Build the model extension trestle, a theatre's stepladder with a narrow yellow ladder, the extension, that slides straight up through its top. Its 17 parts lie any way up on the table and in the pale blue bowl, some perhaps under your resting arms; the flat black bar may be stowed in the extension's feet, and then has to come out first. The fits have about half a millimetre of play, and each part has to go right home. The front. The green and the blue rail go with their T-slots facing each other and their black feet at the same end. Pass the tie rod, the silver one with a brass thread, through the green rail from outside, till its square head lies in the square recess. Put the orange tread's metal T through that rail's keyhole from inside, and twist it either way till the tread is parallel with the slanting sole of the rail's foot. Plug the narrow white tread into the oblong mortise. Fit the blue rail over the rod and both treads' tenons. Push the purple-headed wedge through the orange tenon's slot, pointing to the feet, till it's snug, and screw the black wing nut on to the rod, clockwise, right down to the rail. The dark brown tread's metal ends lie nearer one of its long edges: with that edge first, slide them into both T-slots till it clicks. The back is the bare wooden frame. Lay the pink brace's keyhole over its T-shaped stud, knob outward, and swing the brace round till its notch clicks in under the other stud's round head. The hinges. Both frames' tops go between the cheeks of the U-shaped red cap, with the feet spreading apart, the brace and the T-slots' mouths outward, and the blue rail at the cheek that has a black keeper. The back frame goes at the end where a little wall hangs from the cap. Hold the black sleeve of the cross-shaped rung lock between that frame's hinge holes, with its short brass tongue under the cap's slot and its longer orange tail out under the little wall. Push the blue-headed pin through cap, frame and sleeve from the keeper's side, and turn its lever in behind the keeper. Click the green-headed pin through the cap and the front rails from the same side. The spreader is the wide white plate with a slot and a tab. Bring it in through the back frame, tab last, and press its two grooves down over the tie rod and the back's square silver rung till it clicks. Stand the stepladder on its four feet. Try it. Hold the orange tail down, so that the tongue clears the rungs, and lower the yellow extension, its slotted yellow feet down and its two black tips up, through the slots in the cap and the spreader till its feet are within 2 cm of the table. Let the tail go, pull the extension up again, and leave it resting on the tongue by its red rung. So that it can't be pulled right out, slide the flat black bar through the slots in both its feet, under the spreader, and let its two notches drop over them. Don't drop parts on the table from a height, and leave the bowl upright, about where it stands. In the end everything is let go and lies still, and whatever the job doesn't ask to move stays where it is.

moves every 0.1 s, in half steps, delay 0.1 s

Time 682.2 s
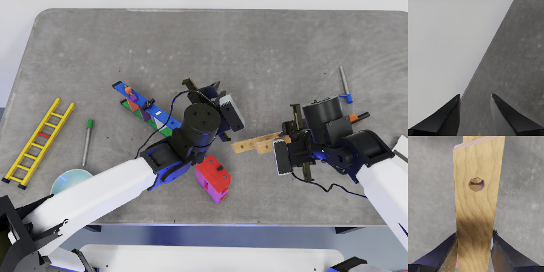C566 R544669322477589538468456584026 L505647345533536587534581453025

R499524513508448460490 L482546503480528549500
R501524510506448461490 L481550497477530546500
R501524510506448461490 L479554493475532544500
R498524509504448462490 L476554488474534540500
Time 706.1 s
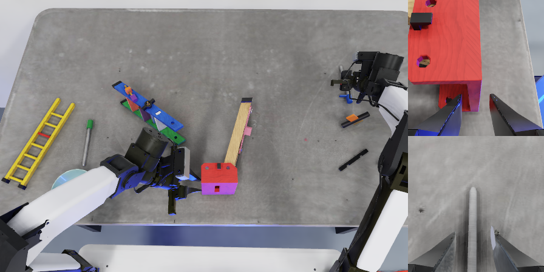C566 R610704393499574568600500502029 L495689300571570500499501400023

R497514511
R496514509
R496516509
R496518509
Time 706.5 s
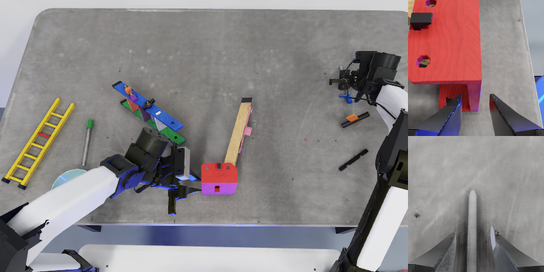C566 R610706395499574568600500502029 L495689300571570500499501400023

R496514507
R497510503
R498506501
R498506501500502500472
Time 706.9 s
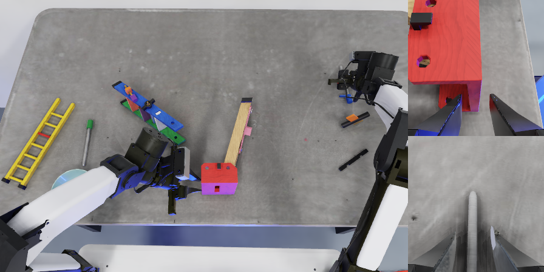C566 R610707395499574568600500502023 L495689300571570500499501400023

R498506501500502500472
R496506501500500500485
R496508499498500501494
R496508499498500501494
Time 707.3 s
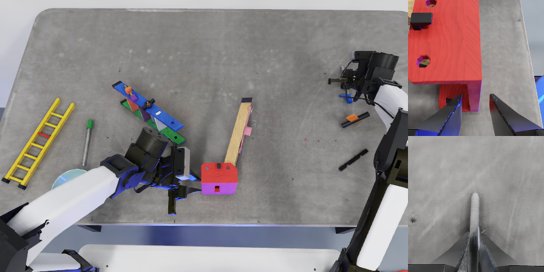C566 R610707396499573568600500501007 L495689300571570500499501400023

R495508497498500501494
R495508497
R496508499
R496508499
R496508499
R496508499
R495508497
R495508497
R495506497
R495506497
R497506497
R497506497
R497506497
R497508497
R498506499
R498506499
R497506497
R497506497
R498506499
R498506499
R497506497
R497506497
R498506499
R498506499
R497506497
R497506497
R495484497 L481472520486482496500
R493460498 L464444541473464493500
R463436500505506509494 L455424546466454489500
R439416504510512514494 L456424535461454488500
R410416504515516523494 L456426527461454488500
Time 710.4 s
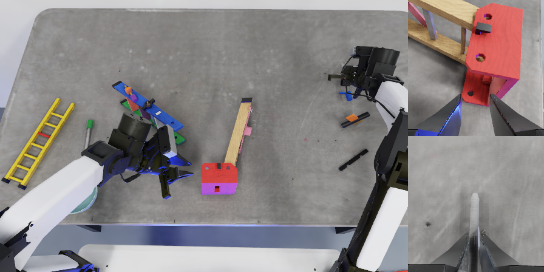C566 R604698396498572569600505498007 L487677310574567509526484405023

R401422501516520527494 L457424524461454486500
R398426497515522531494 L458424522461452486505
R398424497518522534494 L460424519463452485505
R398426493518522536494 L465424516462452484505
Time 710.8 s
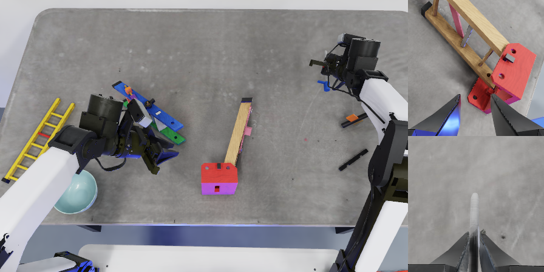C566 R580683395492564576596527488007 L478660316575564520554460426028

R398428491517522539494 L468422513464452483500
R397426487516520541494 L472422512464452483500
R398426483516518543494 L474424511466450482500
R400426478515518548494 L476426511466450481500
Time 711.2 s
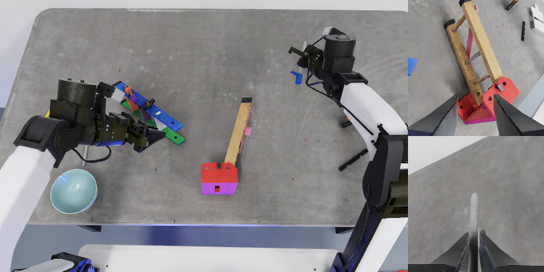C566 R559671391485555582584551481007 L473645320574560531567441455029

R400428476515518548494 L478426510467448480500
R399426474514516550494 L480426510469448478500
R401426472513514553494 L482426509469448478500
R404424469509514556494 L486428510470450475500
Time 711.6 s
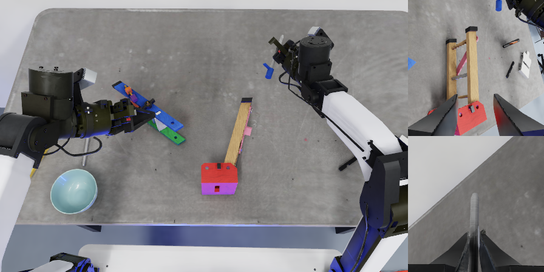C566 R538658386476543587562576480007 L470630322570557543566426489029

R405424466507512556494 L488428510472450473500
R406424462506510559494 L493428510473452470500
R408424461506508559494 L495426512474452468500
R410422459502506560494 L499426513477454463500
